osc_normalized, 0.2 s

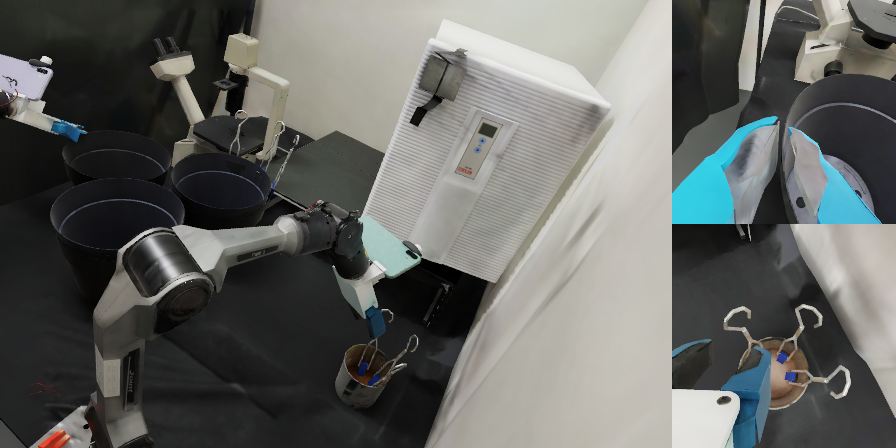R 402 -494 150, 45 -38 -81, -47 -87 15, 41. L 455 321 177, 88 -1 -48, 9 -98 20, 1. Camera -262 -538 775, 81 21 -55, 42 -86 28

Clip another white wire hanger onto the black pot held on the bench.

[0.004, 0.006, -0.001, 0.000, 0.000, 0.000, 0.34, 0.000, 0.000, 0.000, 0.000, 0.000, 0.000, 1.00]
